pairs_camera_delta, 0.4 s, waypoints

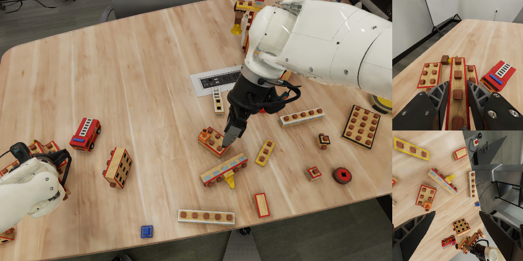R 74 -2 606, -31 71 63, -22 59 -78, 88. L -439 89 698, -47 -12 87, 76 -55 34, 31. Camera 744, 0 -51 -86

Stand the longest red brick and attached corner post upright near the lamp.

R: position x=+0 y=+0 z=+0 rotation rx=+0.0 ry=+0.1 rz=+0.0 grip=+1 | L: position x=+8 y=+13 z=-6 rotation rx=+4.4 ry=+0.3 rz=+21.0 grip=-31
